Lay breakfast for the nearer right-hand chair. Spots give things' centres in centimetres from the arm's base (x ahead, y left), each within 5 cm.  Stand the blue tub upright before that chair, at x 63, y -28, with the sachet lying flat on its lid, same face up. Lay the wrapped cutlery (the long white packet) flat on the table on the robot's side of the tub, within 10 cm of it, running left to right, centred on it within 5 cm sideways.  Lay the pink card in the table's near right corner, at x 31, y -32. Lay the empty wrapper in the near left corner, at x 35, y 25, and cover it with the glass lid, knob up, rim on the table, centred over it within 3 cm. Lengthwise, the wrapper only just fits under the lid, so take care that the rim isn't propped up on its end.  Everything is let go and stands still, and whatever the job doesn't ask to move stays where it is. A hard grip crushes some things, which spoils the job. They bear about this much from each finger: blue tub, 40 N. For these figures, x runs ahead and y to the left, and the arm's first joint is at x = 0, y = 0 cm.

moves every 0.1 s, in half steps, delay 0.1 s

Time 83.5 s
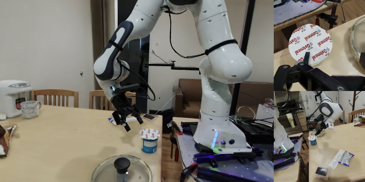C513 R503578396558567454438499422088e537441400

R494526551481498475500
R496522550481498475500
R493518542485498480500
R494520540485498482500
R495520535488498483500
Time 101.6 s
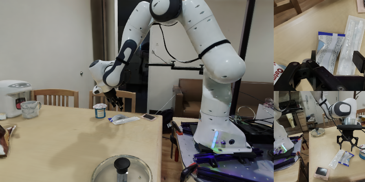C513 R473585477530589533573501431069e533448414

R575514498467520532500
R574514500468520532500
R549504501477514525500
R539504504480512523500
R530504502482510523500
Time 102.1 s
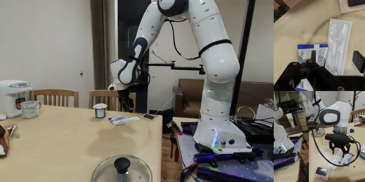C513 R488589478518597515562501422069e543442420

R527506504482510523500
R520502508487506517500
R512502511488504515500
R504502511490504514500
R499504511491504516500
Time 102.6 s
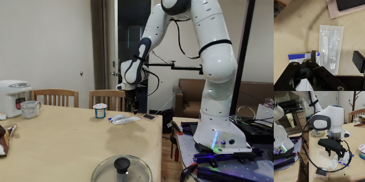C513 R495592477510599506557500418069e548440423

R498504513492502515500
R499506515492502513500
R499504515492502513500
R497506516492502513500
R493504517495500510500
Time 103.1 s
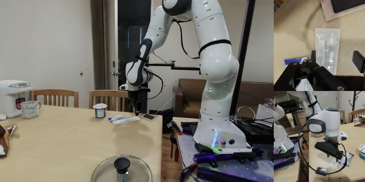C513 R498594476504600502553500415069e549440425

R489500516496500508500
R484498516498498507500
R480496515498498507500
R482496515498496507500
R482496516497496505500
